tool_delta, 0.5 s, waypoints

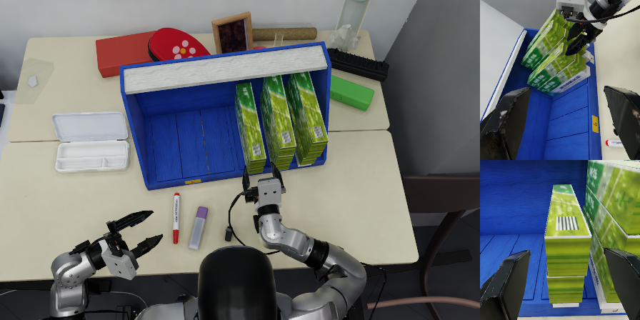R 60 869 363, -17 5 98, 99 0 17, 60. L -165 782 197, 82 17 54, 21 79 -57, 59. Camera 1035, 1 91 40, 100 -1 0

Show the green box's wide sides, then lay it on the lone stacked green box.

R501501488499496500499 L500500499500500500501
